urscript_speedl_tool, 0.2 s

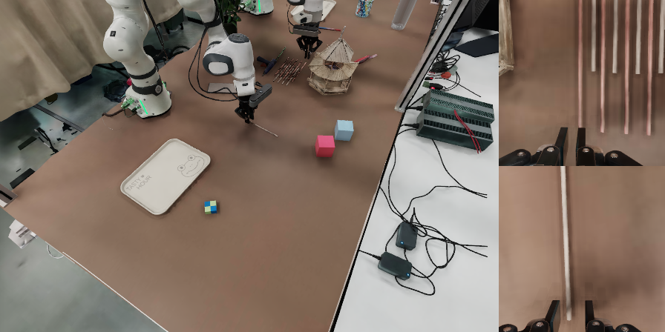R -17 832 854, 8 99 -8, -62 -1 -78, 27. L 288 815 1294, 2 99 -12, -87 8 48, 13. Camera 858, -2 81 58, 100 2 0

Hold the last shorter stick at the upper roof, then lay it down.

speedl(in_tool([-0.002, -0.001, 0.017, 0.00, 0.00, 0.00]), a=5) # right
rq_move(178) # right
speedl(in_tool([-0.011, -0.002, -0.019, 0.00, 0.00, 0.00]), a=5) # left
rq_move(218) # left
